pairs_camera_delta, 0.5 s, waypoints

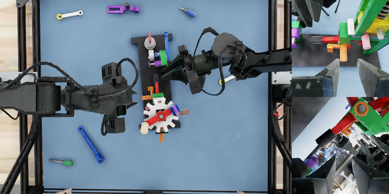R 60 -71 584, -94 27 22, 3 69 -72, 22. L -39 4 557, 69 2 72, 7 99 -9, 25. Camera 697, -3 2 -100

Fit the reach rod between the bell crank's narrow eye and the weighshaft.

R: position x=+9 y=-2 z=-2 rotation rx=+0.4 ry=+0.0 rz=-0.2 grip=-1 | L: position x=+0 y=+0 z=+0 grip=+1
